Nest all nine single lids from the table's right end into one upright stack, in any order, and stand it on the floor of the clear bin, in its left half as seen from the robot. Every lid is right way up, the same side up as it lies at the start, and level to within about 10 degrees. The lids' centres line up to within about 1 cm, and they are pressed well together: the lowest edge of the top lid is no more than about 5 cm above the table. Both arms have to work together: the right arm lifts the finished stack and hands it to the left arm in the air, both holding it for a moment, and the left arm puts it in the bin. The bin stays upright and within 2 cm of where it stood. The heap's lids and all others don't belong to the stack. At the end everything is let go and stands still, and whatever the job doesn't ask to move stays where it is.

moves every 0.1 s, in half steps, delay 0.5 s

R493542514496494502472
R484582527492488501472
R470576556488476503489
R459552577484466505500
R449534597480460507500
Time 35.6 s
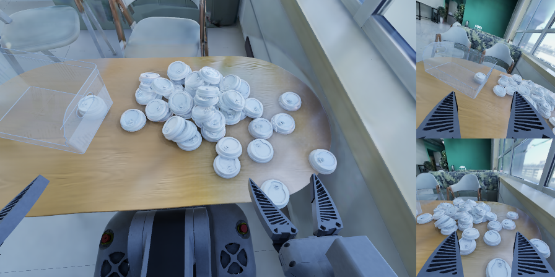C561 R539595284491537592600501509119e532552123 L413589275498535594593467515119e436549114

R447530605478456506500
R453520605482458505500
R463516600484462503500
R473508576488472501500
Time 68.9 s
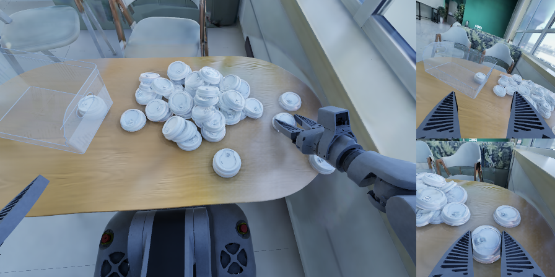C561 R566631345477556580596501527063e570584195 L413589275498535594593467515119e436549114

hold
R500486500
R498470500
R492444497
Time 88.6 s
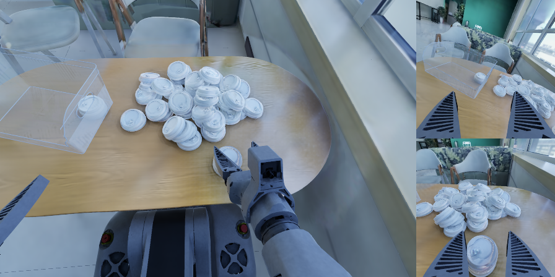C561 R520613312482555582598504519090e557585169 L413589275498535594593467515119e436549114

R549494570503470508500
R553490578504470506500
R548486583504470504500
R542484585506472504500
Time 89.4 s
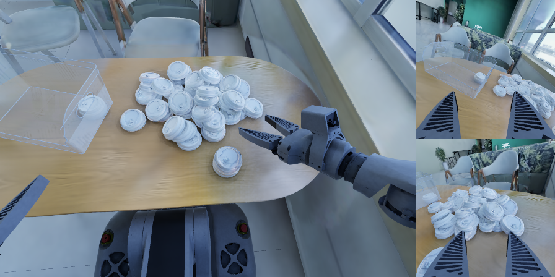C561 R535616332442550564579517559090e585573194 L413589275498535594593467515119e436549114

R519492569508486505500
R509494551508490507500
R505490542506494504500
R501492522
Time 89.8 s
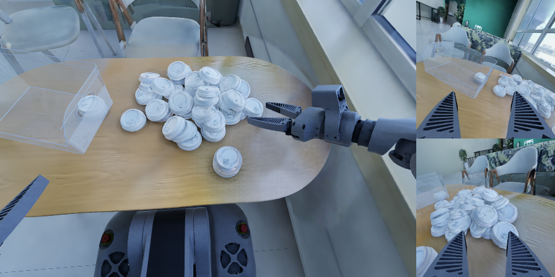C561 R541618345428547551565521573090e585569217 L413589275498535594593467515119e436549114

R497484516
R498492506
R498494504
R498494502
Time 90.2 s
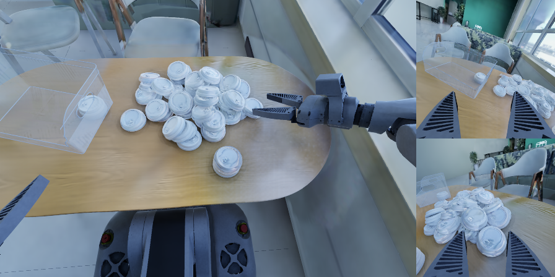C561 R544621353423545546559521578090e577566234 L413589275498535594593467515119e436549114

R498496502
R502498500
R494508506
R487518509
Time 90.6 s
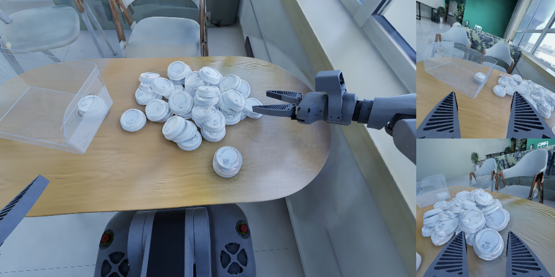C561 R544620355423544546559520578090e575565237 L413589275498535594593467515119e436549114

R479528513502500500500
R477536514
R485532511
R493520508
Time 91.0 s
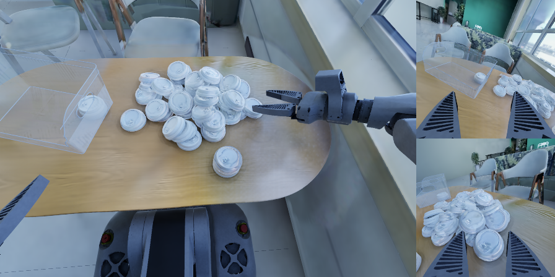C561 R543620355423544546559520579090e574565238 L413589275498535594593467515119e436549114

R496508506e495496508
R496500504
R509490509504502500465
R506494504502502500465
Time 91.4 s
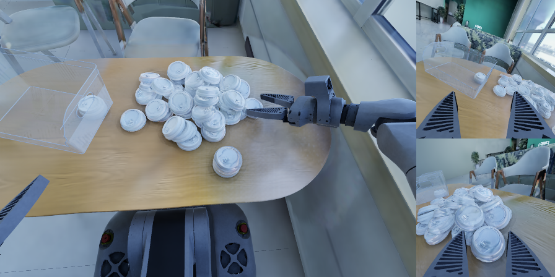C561 R540627357423544546559519579090e570565242 L413589275498535594593467515119e436549114

R504496504502502500484
R504498500500502500489
R502498500500502502490
R502500500500500502490e494500504
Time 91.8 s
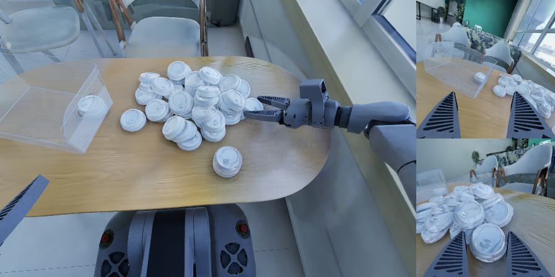C561 R539629357423544546558519579071e569564243 L413589275498535594593467515119e436549114

hold
R496494504
hold
R504504498
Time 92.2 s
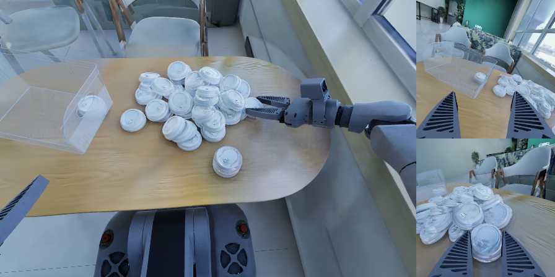C561 R540628357423544547559518579066e569565243 L413589275498535594593467515119e436549114

R504502500
hold
R496498500
hold
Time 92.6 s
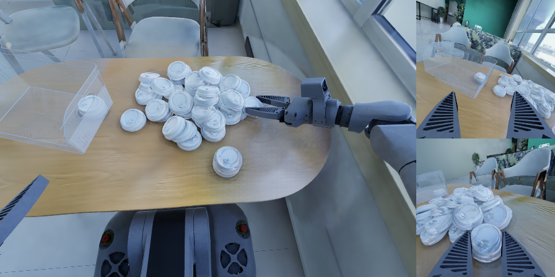C561 R539628358423543547558518579066e569564244 L413589275498535594593467515119e436549114

hold
hold
R502498500
R504498498
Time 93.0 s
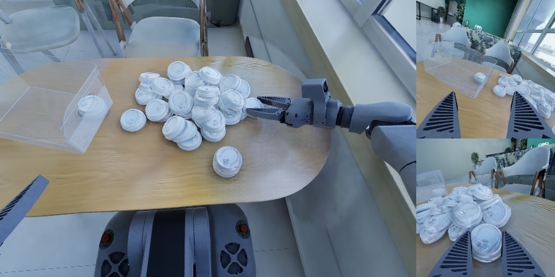C561 R540629358423543547559519579066e569564244 L413589275498535594593467515119e436549114

R510500495e511500491
R519500491
R532496496
R527498492
R525498492
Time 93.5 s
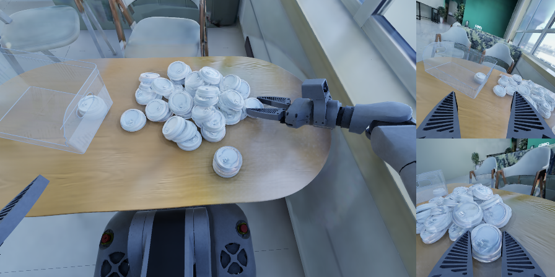C561 R540628357423543547558519579066e569564244 L413589275498535594593467515119e436549114

R525498492
R522476494
R520456495e551500457
R513452483498504496490
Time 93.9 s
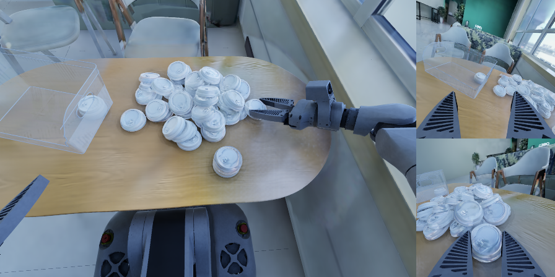C561 R543628355423543546558519579066e571563243 L413589275498535594593467515119e436549114

R506448476496506494490
R491464455494506494490
R485480449495508492490
R474506434495510490490
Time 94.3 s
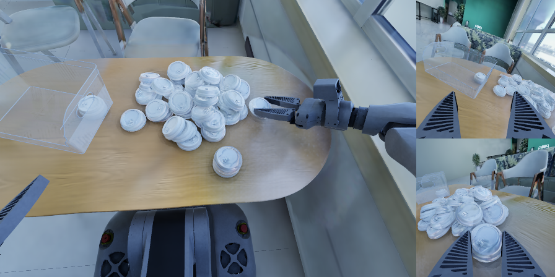C561 R546622355422542547558518580066e576563238 L413589275498535594593467515119e436549114

R469520428495512490490
R462534415491514489490
R458534413491516487490e528484406
R450538404491514485490e514498409
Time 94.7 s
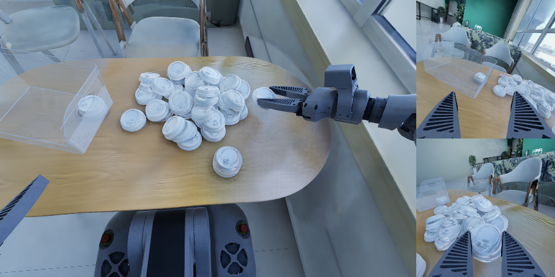C561 R543610351426543552563516576066e590560223 L413589275498535594593467515119e436549114

R445548396489516489490
R445538400491516491490
R446532404491516489490
R450526412493516489490
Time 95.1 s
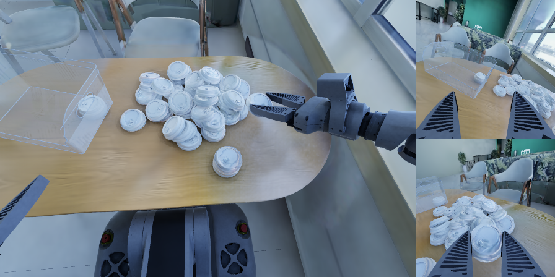C561 R537606342436547561573511568066e599555205 L413589275498535594593467515119e436549114

R451516421495514492490e479528448
R458510433496512494490e479530460
R466504446498512494490
R471514454496510494490
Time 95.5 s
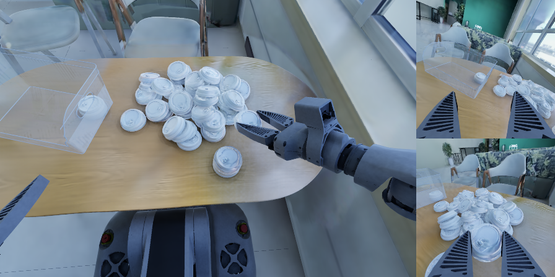C561 R527611325449554567582508557066e600556190 L413589275498535594593467515119e436549114

R476518464498508496490
R489526483
R498534496
R504534500
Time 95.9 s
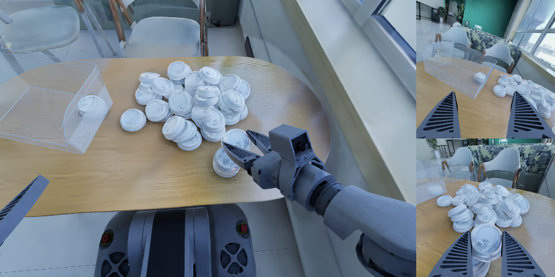C561 R518612313459557571588504548066e597560182 L413589275498535594593467515119e436549114

R504528500
R504514502
R504502504
R504500502
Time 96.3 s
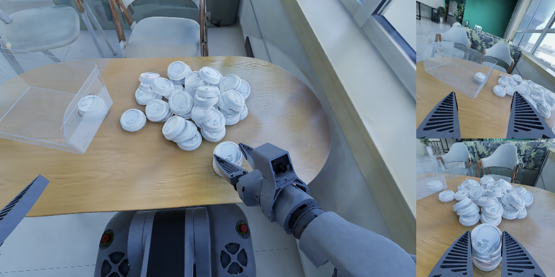C561 R515618308462559572589503545066e595562179 L413589275498535594593467515119e436549114

R504500502
R504500502
hold
hold
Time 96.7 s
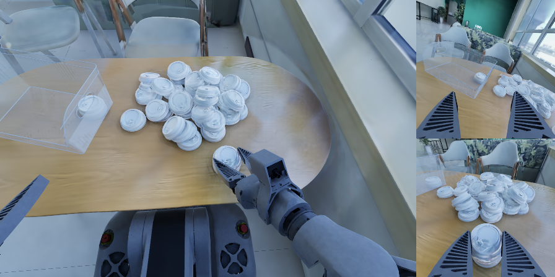C561 R515621307462559571589503545066e594563178 L413589275498535594593467515119e436549114

hold
hold
R504500494
R505500488500504500490
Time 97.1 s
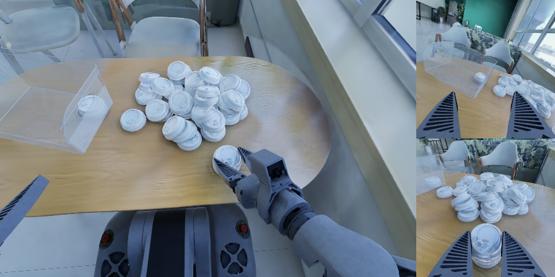C561 R515621308462559572589503545066e594563178 L413589275498535594593467515119e436549114

R510500475498508500490
R514500465498508500490
R517504453498510500490
R522506445500514500490
R526504440498516500490
R530506438498516500490
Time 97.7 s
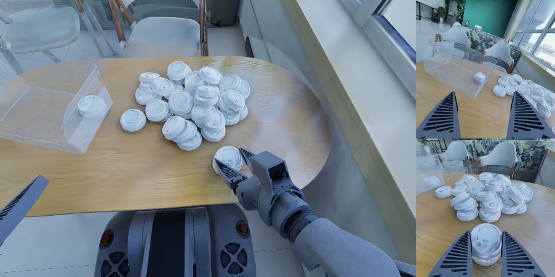C561 R517621306465559573591502542066e594562174 L413589275498535594593467515119e436549114

R536504442498516500490
R540506443498518502490
R543504451498516502490e477466426
R547504457498516502490
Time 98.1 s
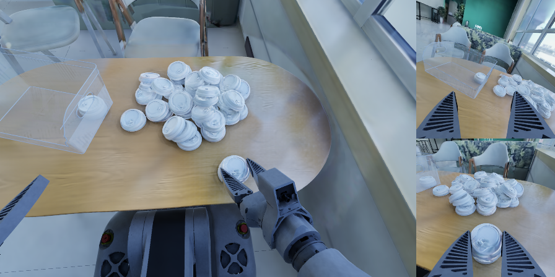C561 R521621296472559576594502534066e592559163 L413589275498535594593467515119e436549114

R544504469498514500490
R540504479498512500490
R531500492500508500490
R522500498
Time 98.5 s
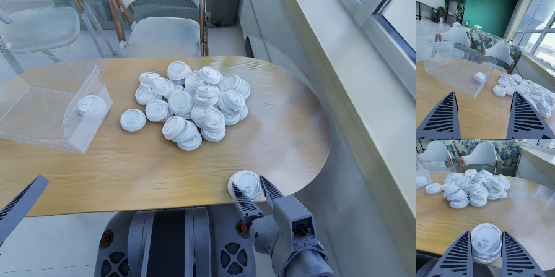C561 R529621287480559579597502523066e589553150 L413589275498535594593467515119e436549114

R508500501
R496500500
R494500500
R494498502
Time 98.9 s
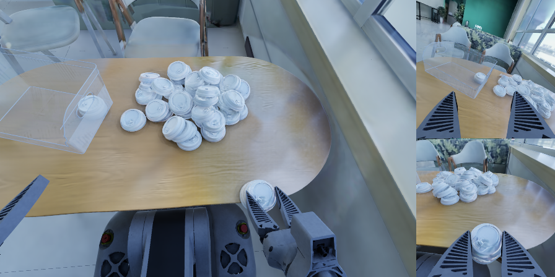C561 R537621282486559579599503515066e586549142 L413589275498535594593467515119e436549114

R496498502
hold
hold
hold
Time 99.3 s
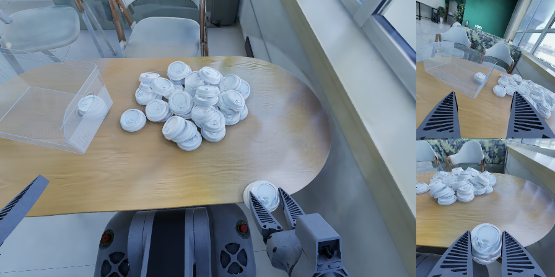C561 R538622282487559580599503514066e586549141 L413589275498535594593467515119e436549114

hold
hold
hold
R494500498
R488500497
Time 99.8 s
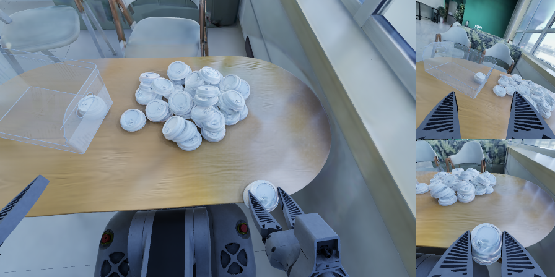C561 R537621282487559580599502514066e586549141 L413589275498535594593467515119e436549114

R480500497
R474498498
R472498498
R472498500
R478498502
R484498503
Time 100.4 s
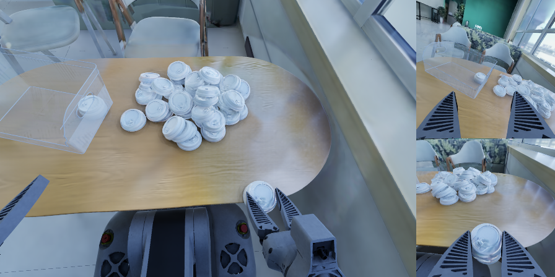C561 R535622281487559580599503514066e586550142 L413589275498535594593467515119e436549114

R496498502
R506498502
R510498503
R508502499
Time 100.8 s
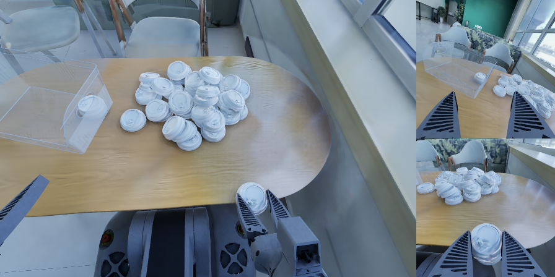C561 R529622281487559579599503514066e585553143 L413589275498535594593467515119e436549114

R504504498
hold
hold
hold
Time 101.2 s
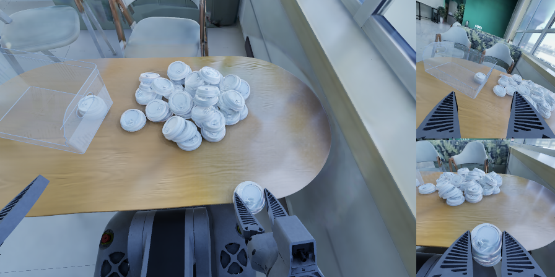C561 R529621282487559580599502515066e585553144 L413589275498535594593467515119e436549114

R502500500500502500540
R502500500500502500540
R500498500500500500525
R498498500500500500505
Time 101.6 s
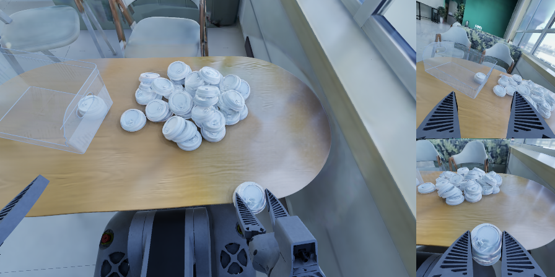C561 R529621281487559580599502515066e585553144 L413589275498535594593467515119e436549114

hold
hold
hold
R501502492
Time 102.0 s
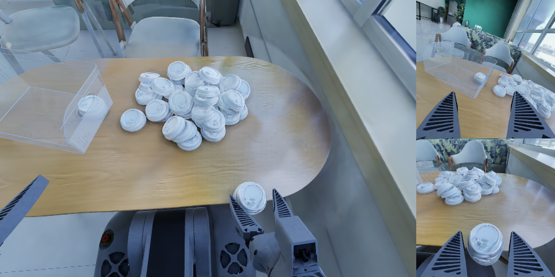C561 R530622281487559580599502514103e585553144 L413589275498535594593467515119e436549114

R501504484502500500500
R502508472512502501500
R503518462518502503500
R505526458526504504500
R507530462532506502500
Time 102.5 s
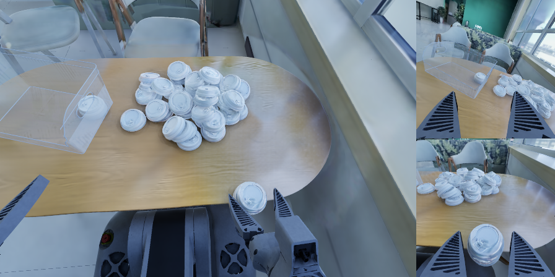C561 R529621281487559580599502514104e585552142 L413589275498535594593467515119e436549114

R507532478538506505500
R506526496542504505500
R506522506544504503500
R505520510544506503500
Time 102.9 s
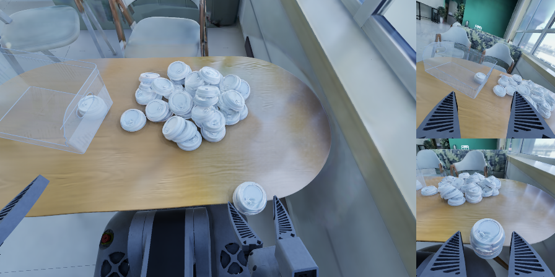C561 R529624275488548587599501513104e581548136 L413589275498535594593467515119e436549114

R503518516538506505500
R501514520534504504500
R499508522526502502489
R498504524518502501489
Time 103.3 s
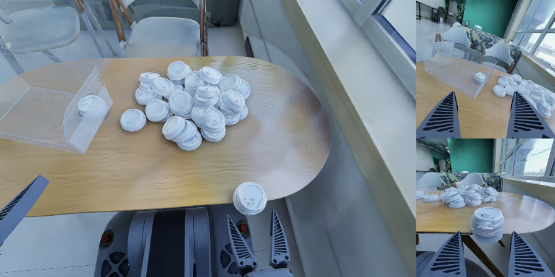C561 R530631271489522597599501511104e569556134 L413589275498535594593467515119e436549114

R497498520510500501495
R495496514
R494496506
R494496502
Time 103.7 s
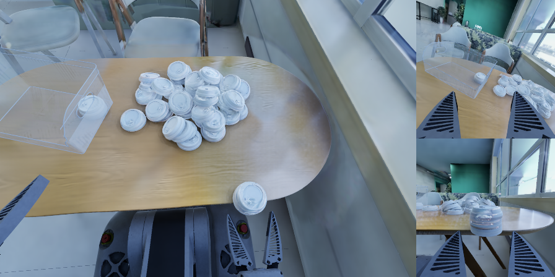C561 R530635273492500600600500508098e556571142 L413589275498535594593467515119e436549114

R494498500
R494498500
R496500498
R496500498
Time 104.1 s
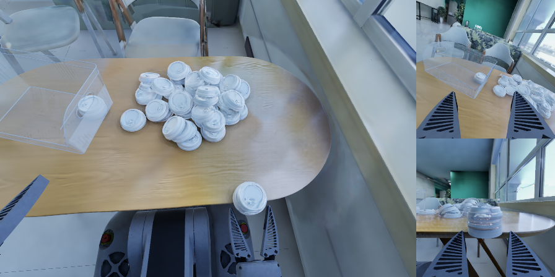C561 R530635276492496600600500508092e553576146 L413589275498535594593467515119e436549114

R496500500
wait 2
R498500506500500500495
R495500514500500500495
R497500512
R502502506
R504504502
R504504502
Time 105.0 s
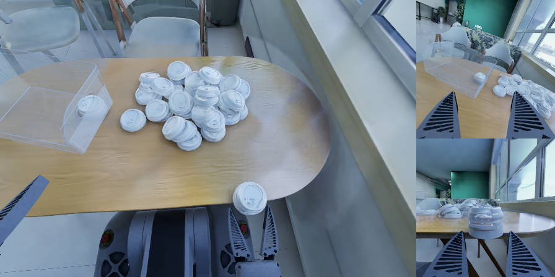C561 R530635276492495600600501508090e553576147 L413589275498535594593467515119e436549114

R504504502498502500472
R504504502498502500472
R504502500500502500487
R504502498500500500487
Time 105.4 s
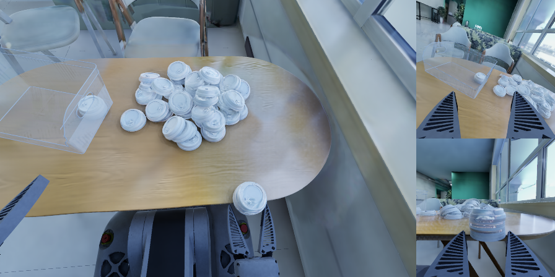C561 R529634278492495600600500508087e553577147 L413589275498535594593467515119e436549114

R504502500500500500487
hold
hold
hold
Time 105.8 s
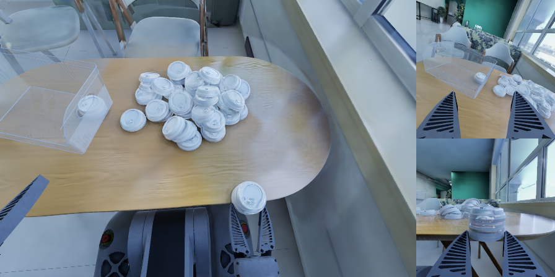C561 R529634278492495600600501508073e552577147 L413589275498535594593467515119e436549114

hold
R502500496 L502502500500504500488
R503496490 L504502502502506500488
R503492490 L510506505504514502495e442502494
R501488490 L512508505504520504500e418500492
R502484494 L520510507506526506500
R500484496 L524510508508532505500
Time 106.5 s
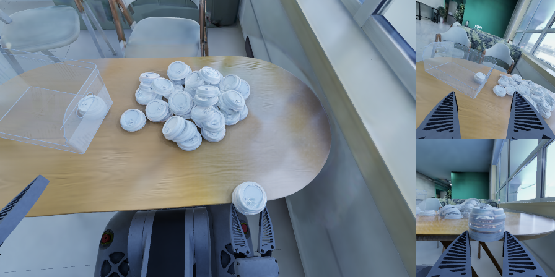C561 R529634278492495600600501508073e552577147 L413589275498535594593467514112e434549114

R498474502 L521512509508536505500e419518519
R496464506 L523514512510538507500e410522528
R483458511500490500490 L529516512510544507500
R475456516498482500490 L529516512510546507500
